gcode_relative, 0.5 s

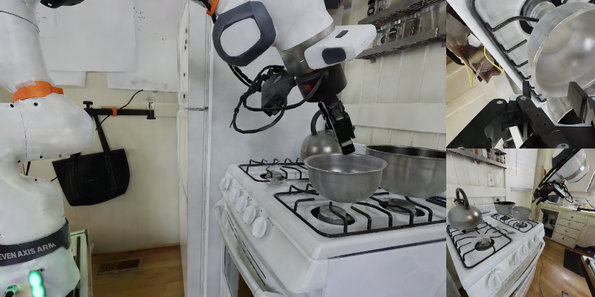R 542 -306 178, 58 -7 -81, 60 70 38, 45. Camera 108 -544 232, 52 83 -17, 85 -53 3

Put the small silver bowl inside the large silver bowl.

G91 G1 X23.8 Y-4.9 Z-43.8 A0.0 B0.0 C-0.1 S45.3
